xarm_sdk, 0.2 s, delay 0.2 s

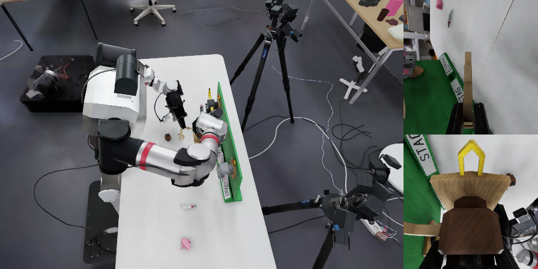R 328 54 271, -10 57 -81, -99 1 12, 57. L 235 176 121, 23 -82 -52, -27 46 -85, 10. Camera 231 -695 1285, 7 57 -82, 99 -13 0
right.set_servo_cartesian([327.6, 54.0, 270.6, 171.3, 34.6, -95.5])
right.set_gripper_position(557)
left.set_servo_cartesian([235.4, 176.3, 121.3, -121.5, -6.9, -160.3])
left.set_gripper_position(97)

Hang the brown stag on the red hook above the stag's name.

right.set_servo_cartesian([327.6, 53.9, 270.6, 171.3, 34.6, -95.6])
right.set_gripper_position(163)
left.set_servo_cartesian([215.3, 89.3, 182.8, -104.2, -7.2, -158.4])
left.set_gripper_position(0)
